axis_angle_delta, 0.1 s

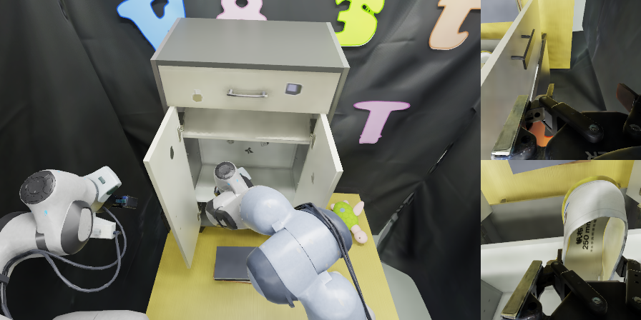R 571 18 398, 34 -3 -94, 12 99 1, 68. L 347 360 653, 48 0 -88, 0 100 0, 87. Camera -111 -54 1354, 69 4 -72, 6 -100 0

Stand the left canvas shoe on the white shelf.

right position: 5.1 0.5 -0.6; rotation: -0.38 -0.47 0.80 3.4; gripper: 2.9
